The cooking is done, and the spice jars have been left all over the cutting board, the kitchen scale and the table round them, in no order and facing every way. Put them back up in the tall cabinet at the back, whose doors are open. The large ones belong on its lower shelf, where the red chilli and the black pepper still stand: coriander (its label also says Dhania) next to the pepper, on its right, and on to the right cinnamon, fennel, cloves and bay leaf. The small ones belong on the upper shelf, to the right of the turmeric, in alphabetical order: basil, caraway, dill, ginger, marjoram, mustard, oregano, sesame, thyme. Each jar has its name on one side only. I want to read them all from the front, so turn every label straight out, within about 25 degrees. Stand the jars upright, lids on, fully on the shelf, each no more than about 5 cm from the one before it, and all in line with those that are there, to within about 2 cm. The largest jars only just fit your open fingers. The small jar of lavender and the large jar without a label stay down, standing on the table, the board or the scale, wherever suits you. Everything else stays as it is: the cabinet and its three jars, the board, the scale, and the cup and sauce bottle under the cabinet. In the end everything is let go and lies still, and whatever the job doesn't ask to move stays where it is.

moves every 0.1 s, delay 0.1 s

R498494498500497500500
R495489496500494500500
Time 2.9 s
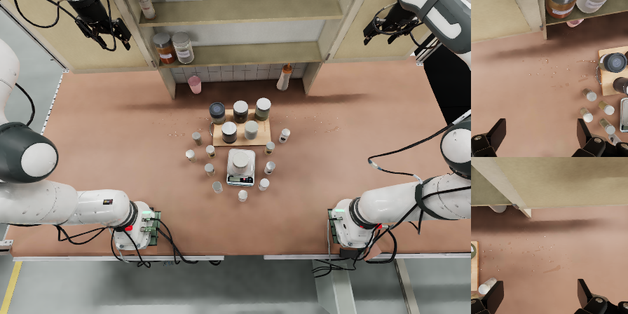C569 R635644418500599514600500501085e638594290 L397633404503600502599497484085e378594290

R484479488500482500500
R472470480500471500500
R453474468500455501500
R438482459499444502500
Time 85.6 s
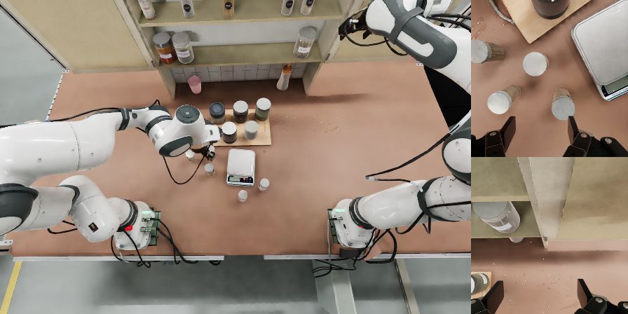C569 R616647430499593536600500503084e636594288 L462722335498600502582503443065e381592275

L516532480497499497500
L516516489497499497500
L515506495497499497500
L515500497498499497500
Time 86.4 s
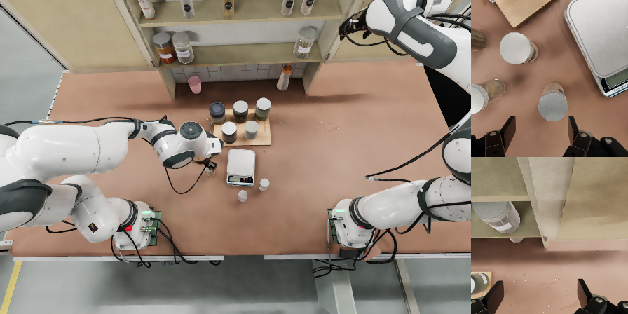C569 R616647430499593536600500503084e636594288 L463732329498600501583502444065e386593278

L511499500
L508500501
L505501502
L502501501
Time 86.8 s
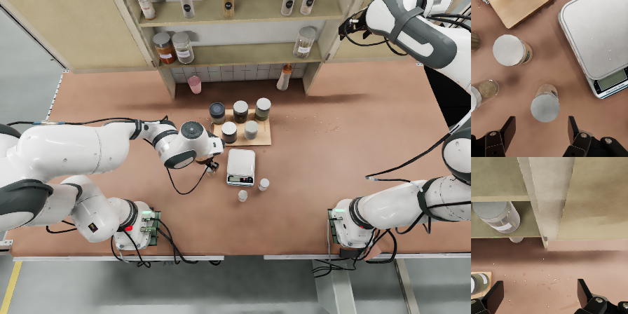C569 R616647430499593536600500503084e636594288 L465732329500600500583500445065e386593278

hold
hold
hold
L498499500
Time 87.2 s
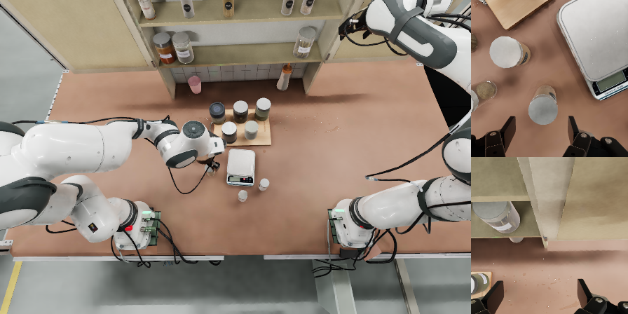C569 R616647430499593536600500503084e636594288 L466733329500600500583500445065e387593279

L498499500
L498499500
L498499500
L498499500
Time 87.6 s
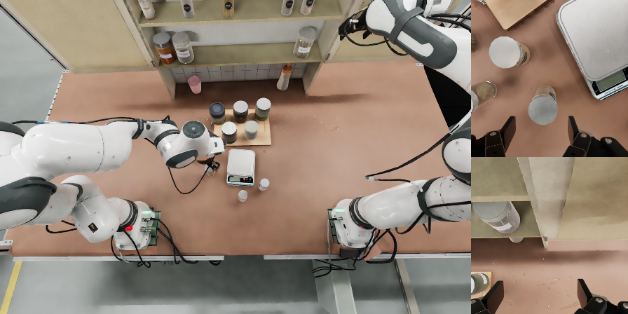C569 R616647430499593536600500503084e636594288 L466733329500600500583500444065e388593279

L498499500
L499506500
L500513501
L500526502
L500538503
L499543504
L498544504
L498536503
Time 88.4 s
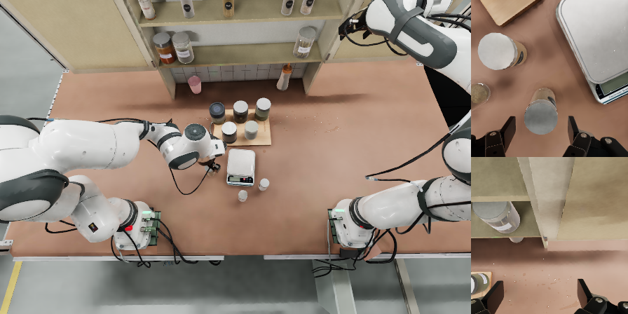C569 R616647430499593536600500503084e636594288 L466740329501600498583499445065e392594284

L498527503
L499517503502501500460
L499509504503500500460
L499504504503500500460
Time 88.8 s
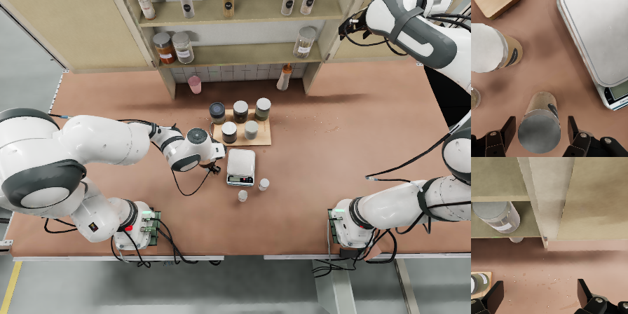C569 R616647430499593536600500503084e636594288 L466748328500600497583498444057e397597289

L499502504503500500473
L499502504503500500478
L499502504503500500478
L498491502502500500478
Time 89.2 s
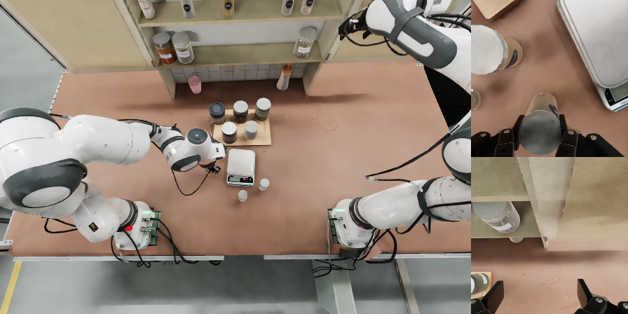C569 R616647430499593536600500503084e636594288 L466748329500600498583499444044e397597289

L496479499
L499459497
L501440494
L515433496500506500490
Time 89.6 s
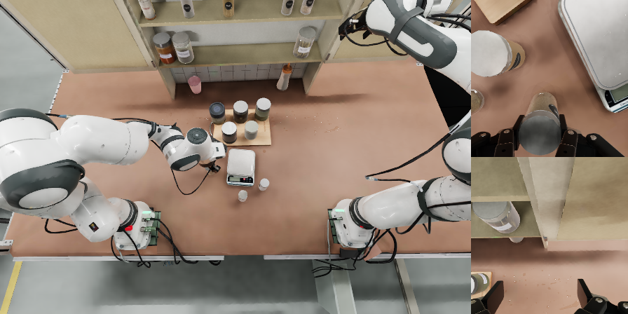C569 R616647430499593536600500503084e636594288 L466745330500600499583500444044e396596287

L528434498500512500490
L552454503499531499490
L571476506498548500490
L578497506497556501490
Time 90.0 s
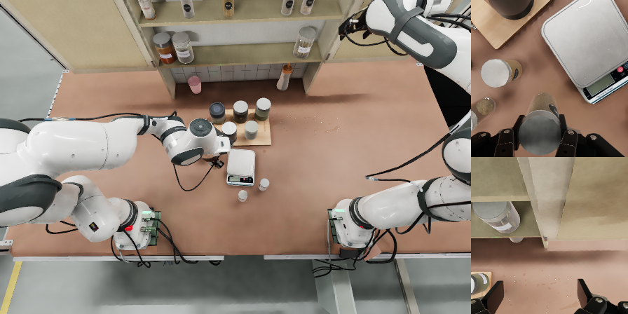C569 R616647430499593536600500503084e636594288 L475728331501600503571501430044e391594282

L580514507497557503490
L565520506497545503490
L550519505497533503490
L530511503497520503490
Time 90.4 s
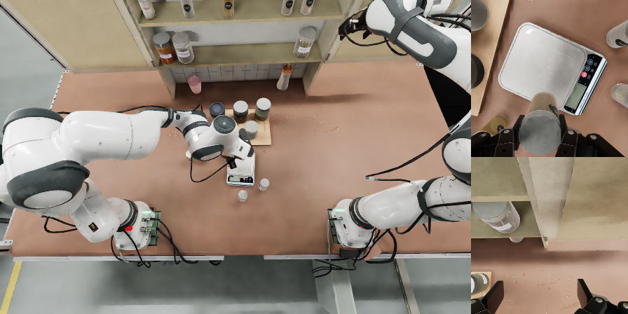C569 R616647430499593536600500503084e636594288 L495729333502600502527501404044e401598290

L515502501498511503490
L507495499499506502490
L503493497500504502490
L501493497500504502490
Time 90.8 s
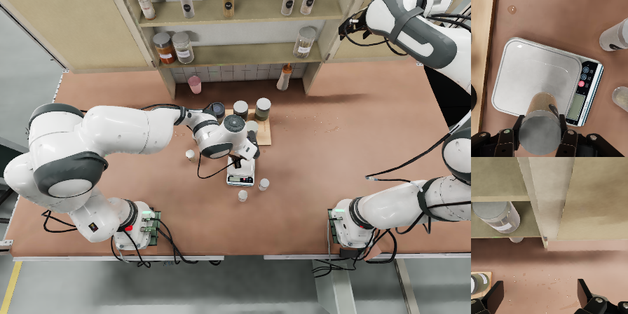C569 R616647430499593536600500503084e636594288 L500733335501600500517500402044e407602295

L501494496500503502490
L501494497
L501495498
L499497499
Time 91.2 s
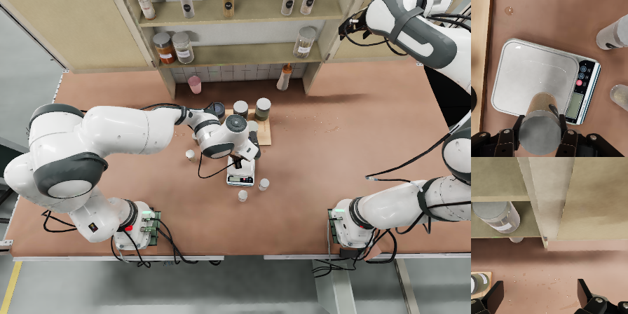C569 R616647430499593536600500503084e636594288 L501732334500600500515500401044e407602295

L498499500
L498499501
L498499501
L498499501
L498499501
L498499501
L498500501
hold
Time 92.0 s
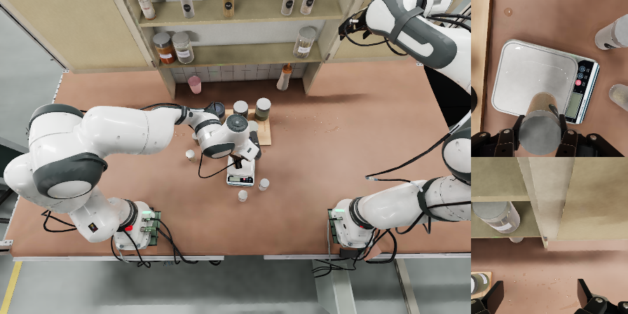C569 R616647430499593536600500503084e636594288 L501731334500600500515500401044e407601294

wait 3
L500508498
L502515497
L502520498
L503523500
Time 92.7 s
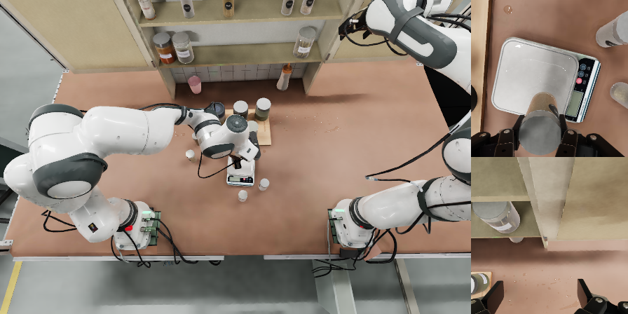C569 R616647430499593536600500503084e636594288 L500732333499600500514500401044e407602294

L506523502
L507522502
L508519502
L509516501
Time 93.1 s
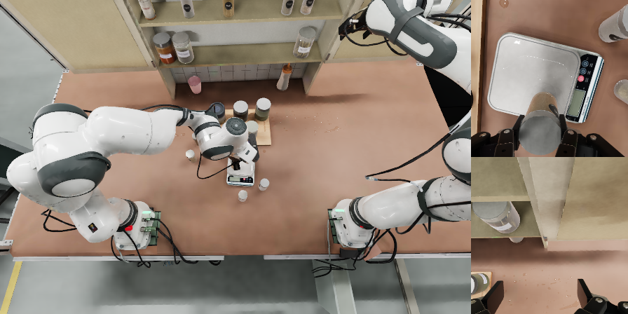C569 R616647430499593536600500503084e636594288 L499736334498600500513500401044e408602295

L509513501
L509511501
L509510501500498498521
L509510501500498498521
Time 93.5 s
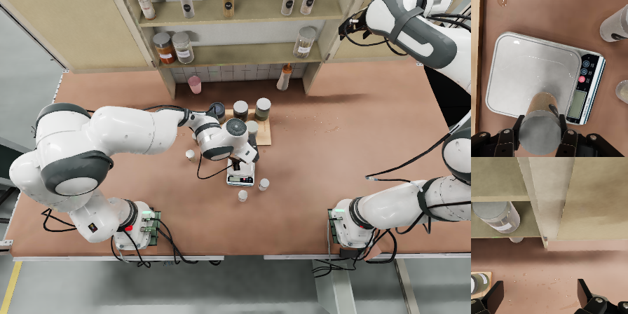C569 R616647430499593536600500503084e636594288 L499737334498600500513500401044e409603296

L507509501500498498521
L505506500499499499514
L502493500
L500480499
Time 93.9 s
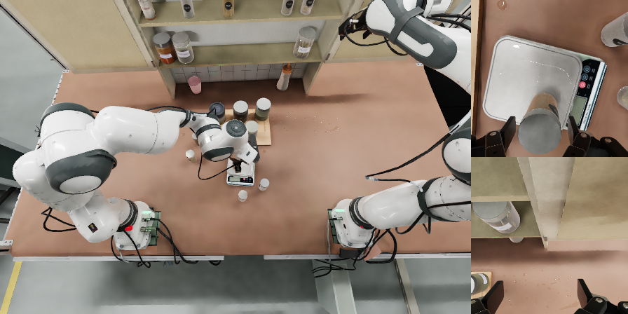C569 R616647430499593536600500503084e636594288 L500739334500600500514500401065e410604297

L500463499500496500500
L497448497499493501500
L498449492499472501500
L500455486498453500500
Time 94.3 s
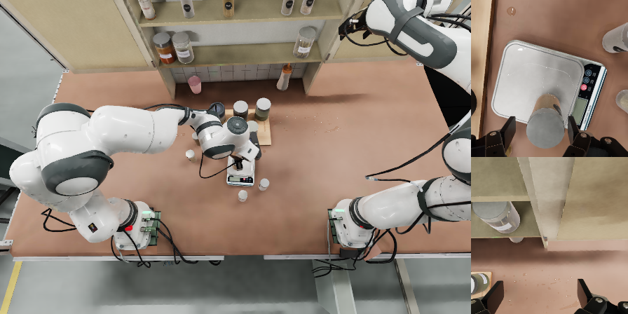C569 R616647430499593536600500503084e636594288 L502733335500600502520501402065e409603296

L503469480499440497500
L505482476500436495500
L505490477505441491500
L503494481510446489500
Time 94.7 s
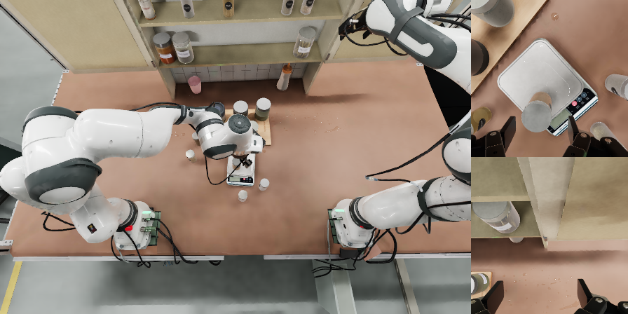C569 R616647430499593536600500503084e636594288 L505725332502600505571502429065e406600291

L498495485516454490500
L494494487519459491500
L494493489521462493500
L495493490523463494500
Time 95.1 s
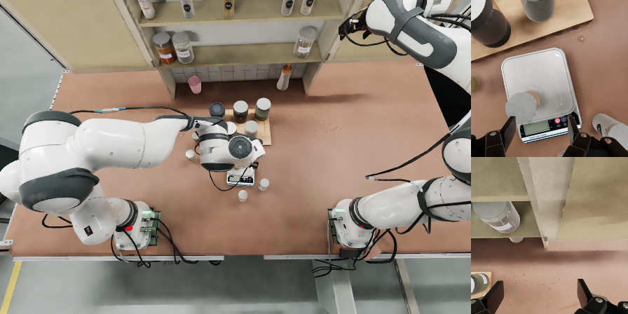C569 R616647430499593536600500503084e636594288 L508726328505597523596501471065e407600287

L495494492525464497500
L496495493527463500500
L501497495528464504500
L507500497528465506500
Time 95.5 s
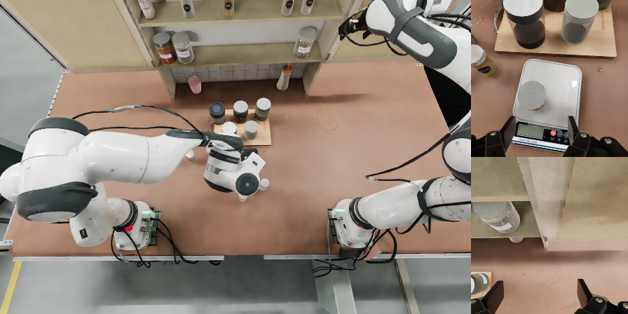C569 R616647430499593536600500503084e636594288 L506725324496588548600500509065e411601283

L511505499527466509500
L512509500527467512500
L512510501523471513500
L512510501520476513500
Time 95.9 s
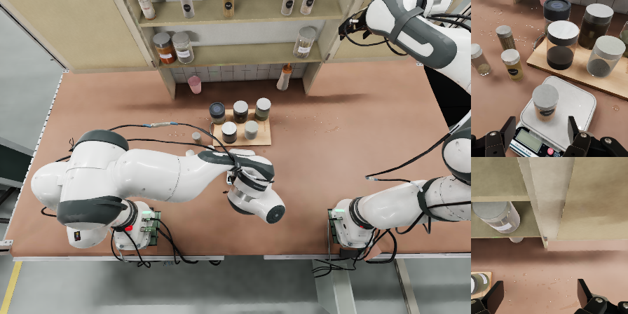C569 R616647430499593536600500503084e636594288 L506724321470569565591499542065e426610280

L510509502515484511500
L506505502511490509500
L503500501506495507500
L500494501503497505500
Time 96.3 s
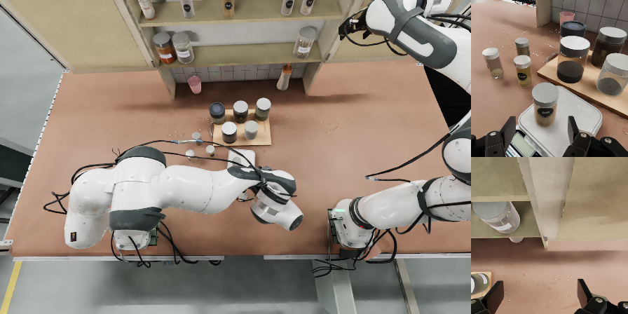C569 R616647430499593536600500503084e636594288 L509729321454555570583499555065e441625277

L498491501501498503500
L497490501500498503500
L496491501500499503500
L495492500500499503500
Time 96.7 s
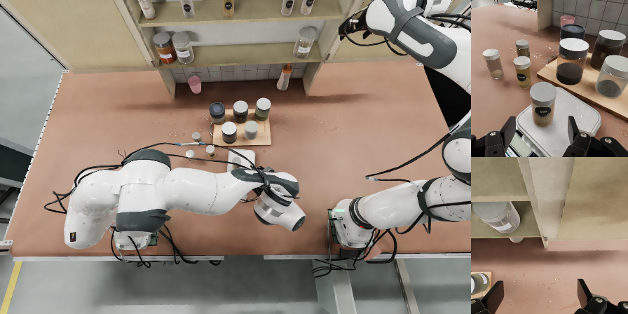C569 R616647430499593536600500503084e636594288 L510729321453553571582498557065e443628277

L496494499
L497496499
L498498498
L499499498
